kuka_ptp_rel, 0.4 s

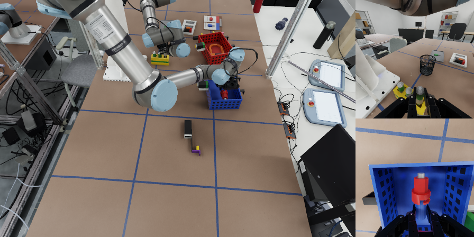R joints 50 -46 62 -63 130 -220, 648 -212 69, -2 20 -98, -99 -10 0, 30. L joints -20 -164 -58 -33 -110 -177, 269 64 123, -40 74 -54, 88 48 0, 22. Camera 416 -1124 1014, -3 58 -82, 100 6 1

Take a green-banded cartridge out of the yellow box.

R: PTP_REL {A1 0.58, A2 -0.20, A3 2.07, A4 -2.25, A5 0.39, A6 -0.57}
R: GRIP(0.0)
L: PTP_REL {A1 -2.28, A2 14.32, A3 -25.52, A4 -16.20, A5 0.47, A6 -7.67}
L: GRIP(0.2)
